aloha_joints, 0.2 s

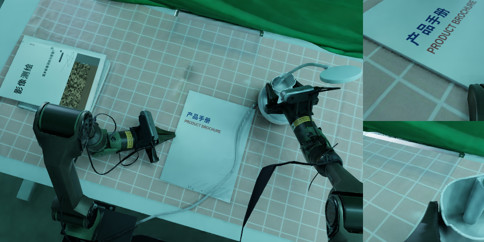R joints 13 115 -56 -29 -38 21, 492 -119 103, 81 48 -35, 49 -87 -5, 70. L joints 1 113 -21 61 -60 1, 285 148 12, 48 -74 -48, -84 -55 0, 0. Camera 23 31 1032, 29 9 -95, 30 -96 0
[0.013, 1.972, -0.372, 1.072, -1.049, 0.011, 0.00, 0.233, 2.009, -0.971, -0.506, -0.668, 0.362, 0.70]

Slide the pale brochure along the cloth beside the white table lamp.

[-0.084, 2.013, -0.447, 1.095, -1.049, -0.022, 0.00, 0.166, 2.035, -1.097, -0.991, -0.642, 0.691, 0.53]
